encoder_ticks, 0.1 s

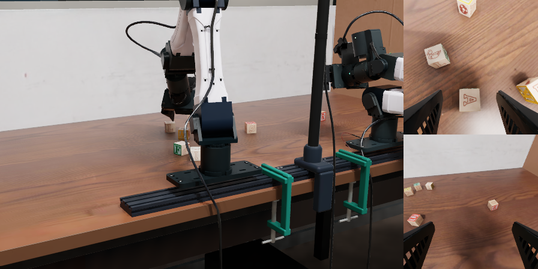R joints 1 2 6 -23 11 5, 222 -279 166, 94 -18 -30, -19 -98 -2, 95. L joints -14 108 56 -1 16 20, 415 96 60, 49 -41 -77, -64 -76 -1, 65. Camera -897 812 408, 83 -49 -26, -51 -86 0
2061,2066,2118,1788,2170,2104,95,1888,3273,2684,2034,2229,2279,65

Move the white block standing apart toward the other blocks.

2061,2066,2118,1788,2170,2104,95,1890,3263,2675,2033,2220,2272,64
